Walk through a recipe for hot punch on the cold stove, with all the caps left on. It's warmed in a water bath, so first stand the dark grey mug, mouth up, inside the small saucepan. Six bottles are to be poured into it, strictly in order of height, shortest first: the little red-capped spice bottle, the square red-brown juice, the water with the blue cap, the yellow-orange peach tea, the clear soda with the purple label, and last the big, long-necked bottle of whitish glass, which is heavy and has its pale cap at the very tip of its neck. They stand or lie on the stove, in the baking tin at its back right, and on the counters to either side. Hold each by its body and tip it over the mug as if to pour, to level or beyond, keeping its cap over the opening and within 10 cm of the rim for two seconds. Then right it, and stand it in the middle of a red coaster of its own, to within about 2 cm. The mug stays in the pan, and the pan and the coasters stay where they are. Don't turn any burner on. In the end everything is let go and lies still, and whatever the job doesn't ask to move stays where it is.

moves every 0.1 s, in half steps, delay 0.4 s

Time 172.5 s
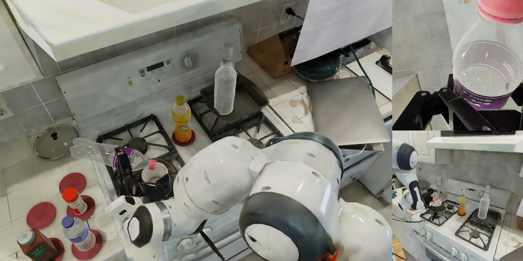C552 R439695376461498592483598495065e535600298

hold
hold
hold
hold
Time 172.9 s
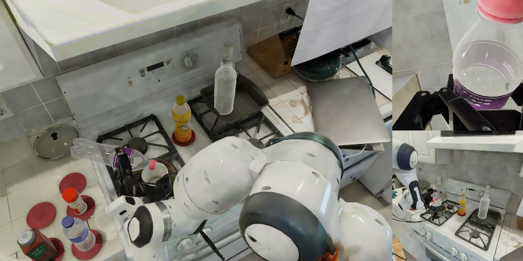C552 R439695376461498592483598495065e535600298

hold
hold
hold
R503496501499500491490
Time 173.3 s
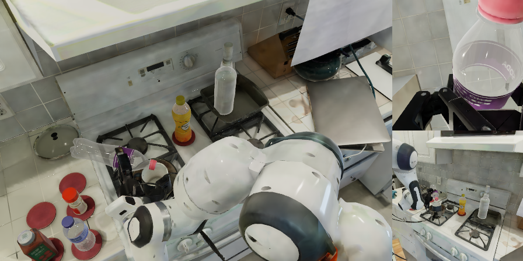C552 R439695376461498592483598495065e535600298

R501494502497502483490
R498490501495502468490
R496484500494502455490
R488476503494504446490
R482470501494502441490
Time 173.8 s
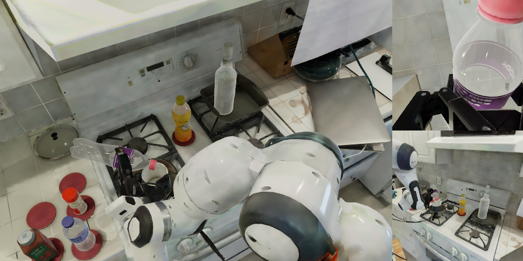C552 R439695376461498592484599495065e535600297

R469470499494500439490
R460474495494498439490
R447478492497496439490
R434482490497494439490
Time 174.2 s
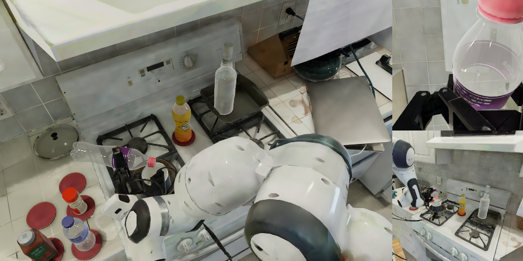C552 R439694376461507592503600494065e537598294

R419486487498490441490
R407490487498486441490
R393498488499482443490
R386506488500480444490
